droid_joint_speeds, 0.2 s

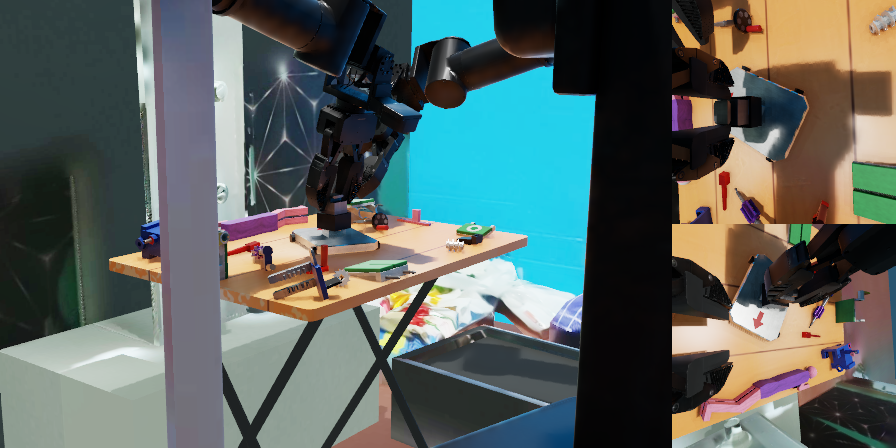R joints -49 -24 56 -51 -7 -7 70, 487 -63 71, -13 70 -70, 98 18 0, 37. L joints -71 26 -106 -101 -42 9 -72, 408 24 72, 27 4 -96, -16 99 -1, 30. Camera -696 858 311, 78 -60 -20, -61 -79 0

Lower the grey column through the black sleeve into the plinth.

[0.00, 0.00, 0.00, 0.00, 0.00, 0.00, 0.00, 0.54, -0.21, 0.06, -0.13, 0.06, -0.05, -0.67, 0.33, 1.00]
